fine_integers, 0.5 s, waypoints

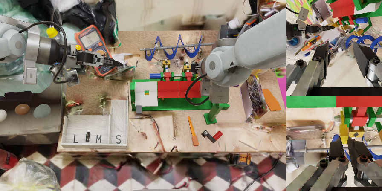R 560 -133 120, 51 3 -86, -3 100 1, 9. L 504 130 231, 12 -87 -49, 50 48 -72, 35. Camera 103 46 844, 44 1 -90, 1 -100 -1
55969,-13292,11985,-419,26032,243,931,50403,12969,23126,5476,23701,-13370,3519

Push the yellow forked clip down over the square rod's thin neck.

55989,-13265,10944,-396,26025,250,0,50402,12947,23145,5471,23692,-13377,3592
